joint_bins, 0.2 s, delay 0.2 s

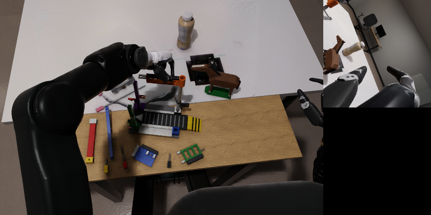R joints -7 -35 -16 -23 -14 2 -7, 427 -340 318, 85 52 -2, 25 -37 89, 34, tips -1 89 172, -2 142 179, -14 100 120, -32 100 120, -50 102 118. L joints -112 26 -126 26 -74 5 -14, 529 -1 237, -33 -45 -83, 93 -29 -22, 11, tips -1 105 161, -4 137 172, 7 102 116, 26 106 115, 44 111 111. Camera 117 64 872, 44 -3 -90, -8 -100 0

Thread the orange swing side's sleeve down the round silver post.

128 128 128 128 128 128 128 101 128 128 128 128 128 128 128 128 128 128 128 128 128 128 128 129 128 128 128 128 128 129 0 128 128 128 128 128 128 128 128 128 128 128 128 128 128 128
